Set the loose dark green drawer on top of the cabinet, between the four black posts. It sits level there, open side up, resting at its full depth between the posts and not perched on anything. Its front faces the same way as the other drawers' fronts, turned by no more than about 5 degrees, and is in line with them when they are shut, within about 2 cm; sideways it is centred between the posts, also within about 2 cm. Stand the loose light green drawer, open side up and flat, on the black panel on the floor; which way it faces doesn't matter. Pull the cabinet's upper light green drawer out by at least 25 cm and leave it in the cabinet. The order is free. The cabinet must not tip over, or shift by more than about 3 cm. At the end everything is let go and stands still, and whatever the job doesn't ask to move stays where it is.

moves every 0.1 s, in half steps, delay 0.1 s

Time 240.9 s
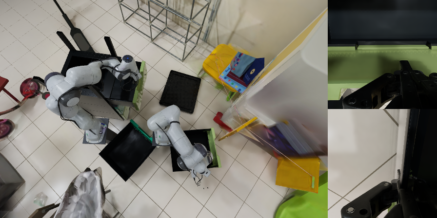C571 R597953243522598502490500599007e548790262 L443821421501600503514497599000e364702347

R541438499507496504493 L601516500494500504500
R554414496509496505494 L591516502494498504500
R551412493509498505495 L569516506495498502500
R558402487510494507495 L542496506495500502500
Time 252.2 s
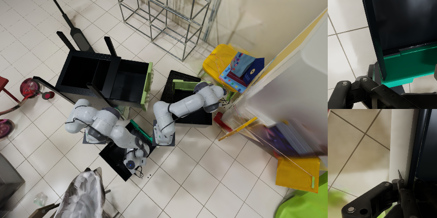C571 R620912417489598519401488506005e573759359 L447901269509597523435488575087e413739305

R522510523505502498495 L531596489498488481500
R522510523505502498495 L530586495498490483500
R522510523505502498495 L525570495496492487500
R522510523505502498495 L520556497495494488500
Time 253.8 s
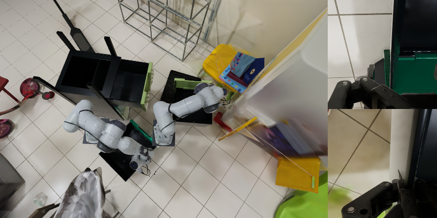C571 R623914420491597522401489507005e573763359 L457924271519595525424498565087e417761293

R497496496 L489500490
R497496496 L489498490
R497496496 L488498492
R497496496 L488500492
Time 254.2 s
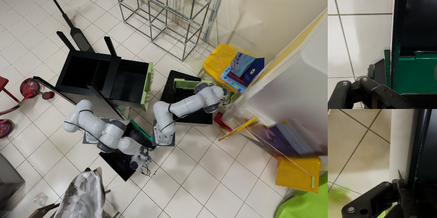C571 R623914420491597522401489506005e573763359 L457924271519595525424498565087e417761293

R497496496 L488500492
R497496496 L488500492
R497496496 L488500492
R497496496 L488500492
R497496496 L488498494
R497496496 L488498496
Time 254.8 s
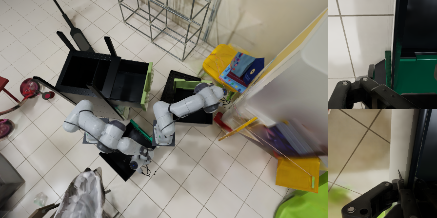C571 R623914420491597522401489506005e573763359 L457925270519595524424499565087e416761292

R497496496 L491496500
R497496496 L494496504
R497496496 L496496507
R497496496 L496496507
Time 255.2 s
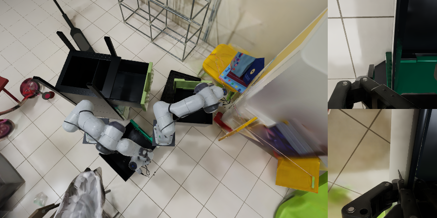C571 R623914420490597522401489506005e573763359 L456925269520595524424500565087e416761291

R497496496 L495496506
R497496496 L494496504
R499494497 L495494502
R499496497 L497494501
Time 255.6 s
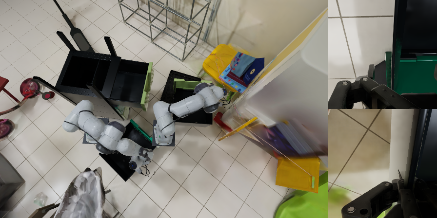C571 R622914420490597521401489506005e573762359 L456925269520595524424500566087e416761291

L497494501
L497494501
L497494501
L497494501
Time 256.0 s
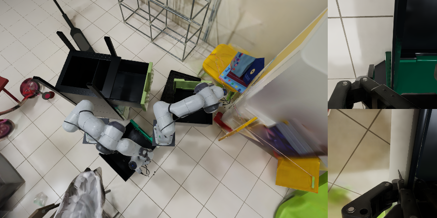C571 R622914419490597521401489506005e573762359 L456925269520595524425500566087e416761291

L497494501
R493498523500502500495 L497514501500500500493
R484498544500506500495 L497532501500500500493
R476496569500510500495 L496558500500500500483
R469496587500512500495 L499580497500500500489
R468496601498514499495 L504598493500502500479
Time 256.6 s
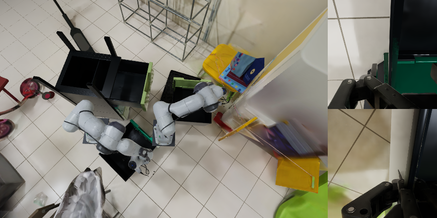C571 R618913425489597522401487508005e572762362 L454929271519595524424499565069e416765290

R472498607499516497495 L508608488499502497489e492608462
R479500606498518495495 L512610486499502497479e486612461
R485504603498518495495 L513608484499502497489
R490510598498518495495 L514596482500500496483
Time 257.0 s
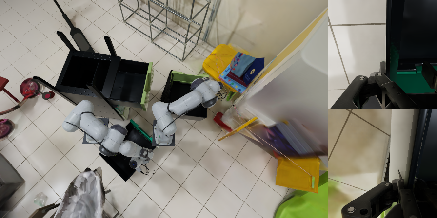C571 R611911439489597523402486513006e568761369 L453942271519595524425498566047e416776288

R494512603499518493495 L514586482499500497493
R499516614501520494495 L514564485499498497460
R501520624504520493495 L515546488499498497460e481554479
R500530631504520493495 L515530488499498497462e481536477
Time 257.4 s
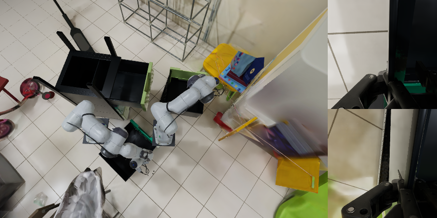C571 R605911448490597521403486518006e563763377 L454951270520595523425500566021e415785286

R500540631504520493494 L506522496503500499479
R503556625504520493494 L496520503504500502493
R506570620504518493494 L496520503502500501493
R513586606504516493494 L497520501502500501493e484520483
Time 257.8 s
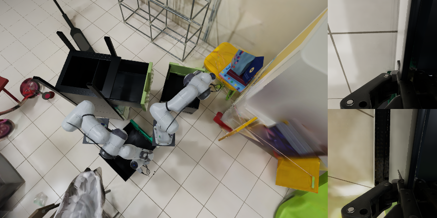C571 R599915461491597521404486524006e558769384 L455951269521595522425501566007e413786284

R520598591504516493494 L497520501
R527606570504514493494 L497520501
R526612550504510493494 L497520501
R525608535504506493494 L499498493503500504493
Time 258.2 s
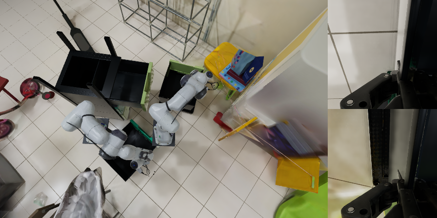C571 R599925470492597522405486528006e555782388 L455951269521595523425500567007e413786283

R522600527504504493494 L501474485
R518584525502504492494 L506448471504498505493e496452491
R516568526502502492494 L508422459505498507493e498428495
R513548527502500492494 L509420460504498505494
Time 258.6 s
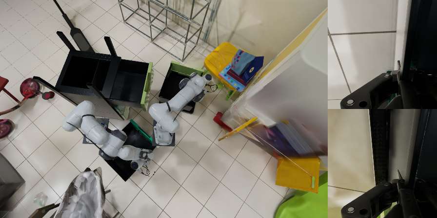C571 R600937470493597523406486530006e554794388 L455950268519595524426498567005e412785282

R510542528501500494494 L510404451503500504495
R511540526501500494494 L506394454504502506495
R510536523501500494494 L500406466505502507495
R510534521502502492494 L495404461504506509495
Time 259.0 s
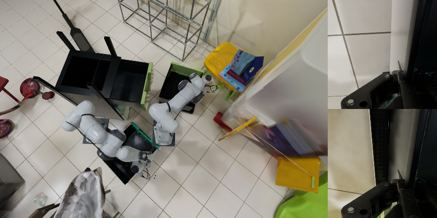C571 R600939471492597523406485530006e552800387 L458940259519596522426499568005e412778282

R508530520502500492494 L491404461505508512495
R504526518502500492494 L490416477508508511495
R504520518502500492540 L489416469507512513495
R504514518500500491540 L486414461507516513495
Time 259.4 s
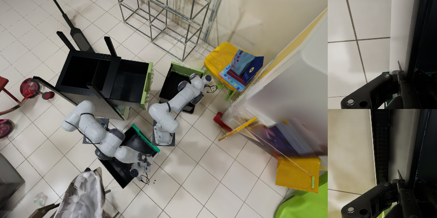C571 R601941471492597523406485530006e552802387 L457933251518596520429498571005e412772282

R504514518500500491540 L485410450507518513495
R503518511499500493536 L485406443507520513495
R501526503497500492522 L486406441506520510495
R498530499496500494509 L486406439506520510495
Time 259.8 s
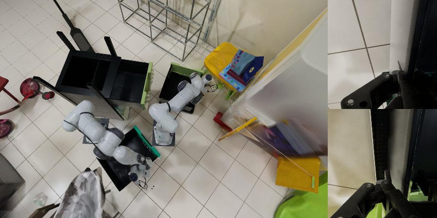C571 R602938473493597525406485530053e552801387 L455925240516597517437497577005e411767282

R496512498496500494500 L487408442507522508495
R496490498496500494500 L489410443507522508495
R497462496496498494509 L493414447508520506495
R493440492496498494509 L498418452506518505495
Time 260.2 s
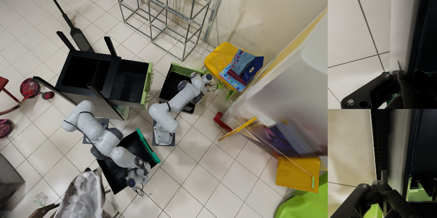C571 R602935475493596526406485530053e552798388 L452917229516598514446497584005e410763282

R491434486495500493509 L502426461507516504495
R490428479495500493507 L503426459507516504495
R493428474495500493506 L502426456507516504495
R495442470495500493506 L503430459507514504495
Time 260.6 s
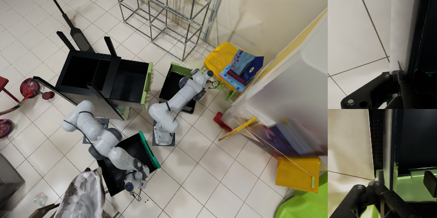C571 R602921477492596526406485529068e554785389 L451911221516598512453497588005e409760281

R497454471495502493500 L502422452508516502495
R498464474496502494500 L502416445506518501495
R498488477496502494500 L502410436506522501495
R499508479497502492500e488488510 L503406429504524500495
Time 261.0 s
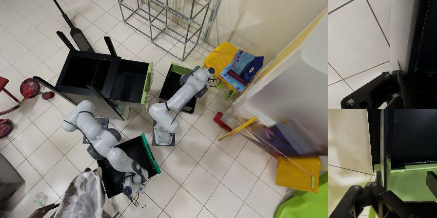C571 R601910475492597525406485529068e554774388 L450906212517598509461499592005e407758281

R502522483497502492500e488504510 L505404429504524500495
R503530486497500492500 L505406429505526498495
R508532488497498489500 L510406429505526498495
R510532489497498487500 L512406429504528497495
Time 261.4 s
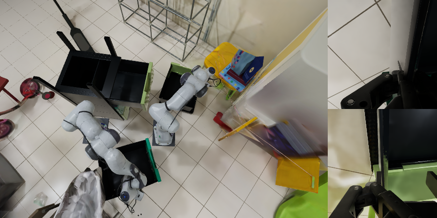C571 R600909474491596525406483531068e554771388 L449897200518598504473501596005e406757280

R512530490497498487500 L519404429504532497495
R511530492497498487500 L525400430504534497495
R511528492497498487500 L533396436505538496495
R513528493497498487500 L539394441505538496495
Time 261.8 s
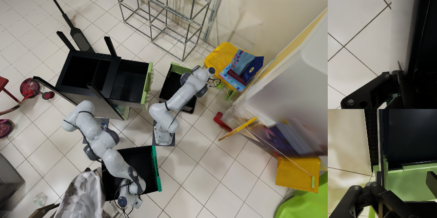C571 R600909474491596525406483531068e554771388 L450889189520598498489504599005e405756279

R513528493497498487500 L544392449507540495495
R513528493497498487500 L548390455507540495495
R513528493497498487500 L551390463509538496495
R513528493497498487500 L549396471508532497495
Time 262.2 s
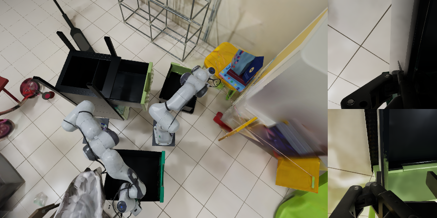C571 R600910474492597525406484531068e554771388 L454880180523597493510504599005e404756279

R507528495498498490500 L545404478508526497495
R503524499499498493500 L535422489507518499495
R503518504 L530428493507516499495
R504514505 L525432495507514499495
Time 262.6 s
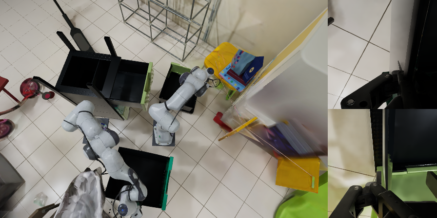C571 R601911473495597524405488530068e553771389 L458873176523597492521503598005e405755279

R507514504 L525432495507512499495
R507514504 L527434496506510501495
R504514505 L526438498506508501495
R504514505 L524444501506506501495
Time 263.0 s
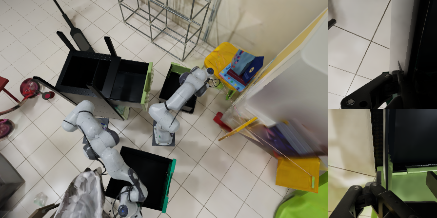C571 R601911473495597523405488530068e553771389 L459871175523597491526503597005e405755279

R504514505 L521456504506504501495
R504514505 L518464505506502501495
R504514505 L518470505
R504512505 L519476503
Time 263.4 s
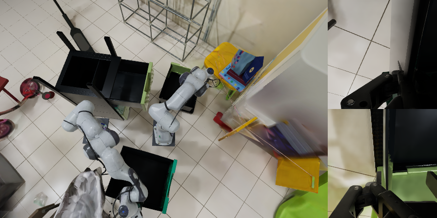C571 R601912472495597523405488530068e553771389 L459871175523597491526502596005e405756279

R504510506 L519474503
R505506507 L520470501
R504502509 L523464498
R506502510 L524460497
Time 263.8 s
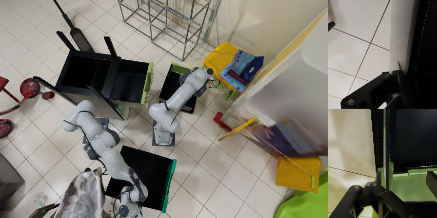C571 R601913472496597523405488530068e553772389 L458873176522597492526502596005e405756279

R506502510 L526458498
R506502510 L524458497
R506502510 L524458497
R506502510 L523458498
R504502509 L523458498
R504502506 L523458498
R502502505 L523458498
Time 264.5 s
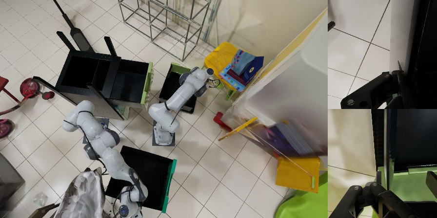C571 R601913473496597524405489530068e553772389 L458872176522597492526502596005e405756279

L523458498
L521462499
L512470502
L504482505
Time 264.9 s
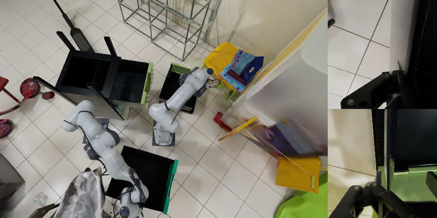C571 R601913473496597524405489530068e553773390 L462868174523597492527501596005e405756279

L498492508
L495496509
L495496509
L495496509
L496496507
L496496507
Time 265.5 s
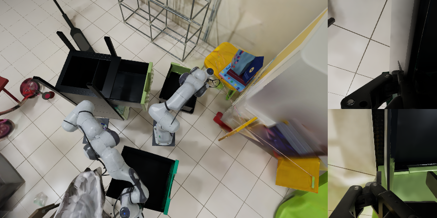C571 R602913473496597524405489530068e553773390 L462868174523597493527501596005e405756279

L497496505
L499494506
L499494506
L499494506
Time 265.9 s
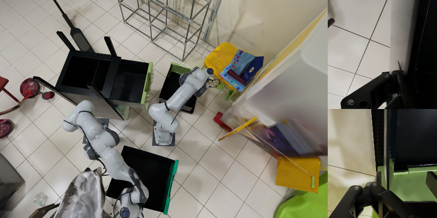C571 R601913473496597524405489530068e553773390 L462868175523597493527501596005e405756279

L499494506
L497496505
L497496505
L497496505
L497498505
L497498505
L497498505
L497498505
L495500504
L496500503
hold
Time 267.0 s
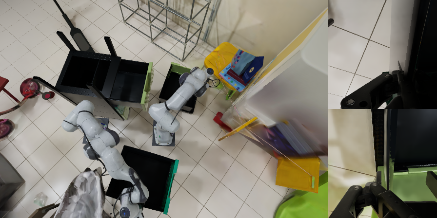C571 R601913473496597524405489530068e553773390 L461867175523597494527500596005e405755279

hold
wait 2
L512470481496514500495
L525438464494528499495
L540402444492542498495
